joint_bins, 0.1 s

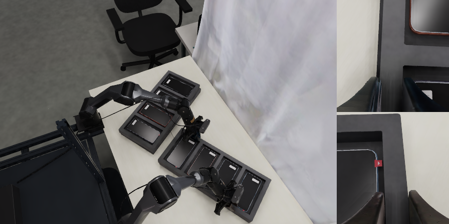R joints 8 116 -72 -58 48 104, 441 -394 64, 34 -59 -73, -85 -52 2, 18. L joints -31 138 -114 -15 50 34, 455 -31 64, 22 -37 -90, -85 -52 0, 19. Camera 79 -502 1200, 23 50 -84, 91 -41 0

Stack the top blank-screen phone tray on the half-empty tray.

128 128 129 128 128 129 86 129 128 128 128 129 129 86
